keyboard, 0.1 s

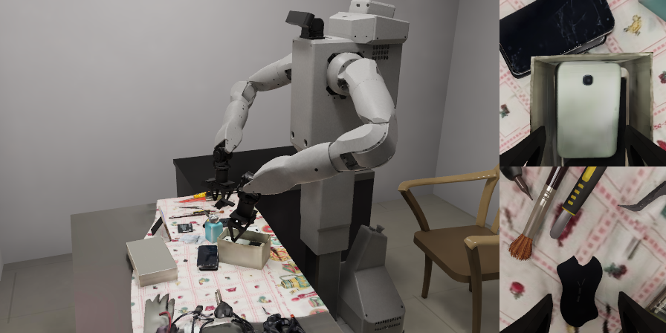R -131 882 1986, -8 99 -8, -74 0 68, 55. L -42 813 1536, -25 96 10, 39 1 92, 65. Camera 913, 0 34 94, 100 0 0

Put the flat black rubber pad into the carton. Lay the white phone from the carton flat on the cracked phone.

R> d4 f5 w2 l1 x1 L> f4 z7
